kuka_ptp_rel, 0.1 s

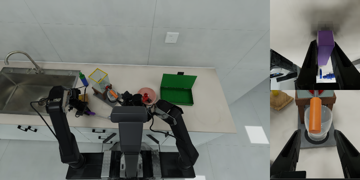R joints 49 125 -57 -57 -1 -8, 363 81 136, 60 74 -29, 78 -63 0, 46. L joints 8 117 -62 33 -22 -67, 297 319 20, -6 -36 -93, 97 -22 2, 18. Camera -95 -14 981, 52 -1 -85, 0 -100 1

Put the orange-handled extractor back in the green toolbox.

R: GRIP(46.5)
L: PTP_REL {A1 0.06, A2 -0.08, A3 0.29, A4 -0.22, A5 -0.14, A6 -0.29}
L: GRIP(33.3)
